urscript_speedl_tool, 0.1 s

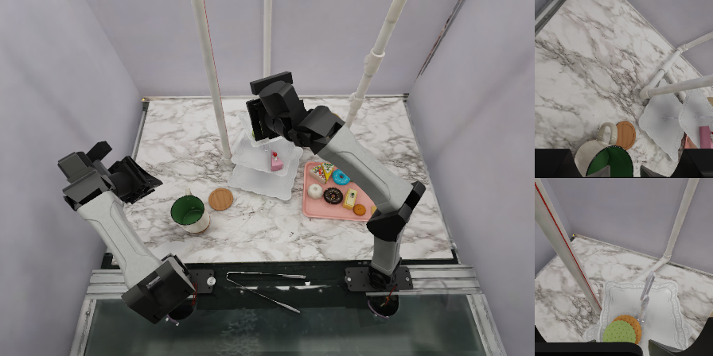R -5 628 513, -38 54 75, 90 4 43, 57. L -307 718 373, 22 69 69, 77 -56 32, 32. Camera 961, 0 87 49, 100 0 0

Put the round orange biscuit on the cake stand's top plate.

speedl(in_tool([-0.072, 0.072, -0.051, 0.07, -0.08, -0.10]), a=5) # right
rq_move(60) # right
speedl(in_tool([0.000, 0.000, 0.000, 0.00, 0.00, 0.00]), a=5) # left
rq_move(144) # left
